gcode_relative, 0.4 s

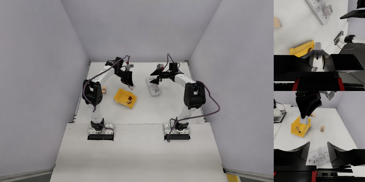R 392 -111 183, 12 97 -22, 99 -11 8, 69. L 335 67 175, 0 -70 -72, -44 -64 63, 29. Camera -184 18 974, 49 0 -87, 0 -100 0

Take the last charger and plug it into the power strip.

T1 G91 G1 X-7.1 Y5.2 Z9.5 A7.0 B-0.1 C-1.7 S69.7
T2 G91 G1 X20.5 Y-23.5 Z10.7 A-14.2 B6.6 C2.4 S0.0
